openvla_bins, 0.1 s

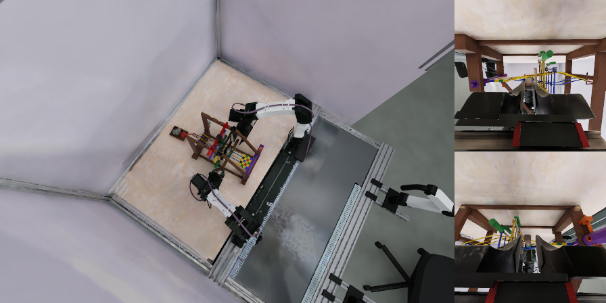R 62 -62 1256, -14 50 86, 88 46 -12, 32. L -32 101 1212, 32 -40 86, -88 -46 11, 16. Camera 1298, 1 -28 -96

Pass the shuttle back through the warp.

128 128 128 128 128 128 93 128 128 128 128 128 128 0
